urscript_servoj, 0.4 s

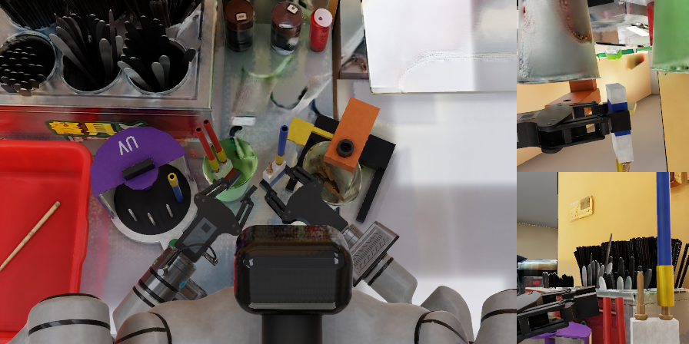R joints -25 117 -128 -83 -35 -41 31, 291 6 167, 69 72 1, 72 -69 0, 37. L joints 11 -93 161 85 -33 61 -160, 259 61 225, 74 -65 18, 63 76 13, 25. Camera -62 38 1220, 33 0 -95, -1 -100 0
servoj([-0.4306, 2.0429, -2.2270, -1.4561, -0.6084, -0.7242, 0.5407]) # right
rq_move(109) # right
servoj([0.1871, -1.6309, 2.8119, 1.4812, -0.5742, 1.0676, -2.7874]) # left
rq_move(157) # left

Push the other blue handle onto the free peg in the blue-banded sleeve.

servoj([-0.4332, 2.0419, -2.2294, -1.4555, -0.6124, -0.7193, 0.5403]) # right
rq_move(255) # right
servoj([0.2515, -1.7919, 2.7811, 1.1562, -0.5541, 1.2738, -2.7752]) # left
rq_move(155) # left
